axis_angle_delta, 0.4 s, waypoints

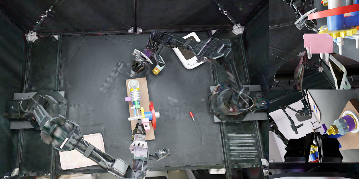R 141 22 117, -81 54 -22, -4 -42 -91, 0. L -108 4 230, 93 -11 -34, -33 10 -94, 31. Camera -158 24 1053, 23 -1 -97, -4 -100 0

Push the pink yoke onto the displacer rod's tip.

right rotation: 0.81 -0.11 -0.58 0.1
left position: -7.2 1.1 -7.9; rotation: -0.52 -0.85 -0.07 18.8; gripper: 0.0
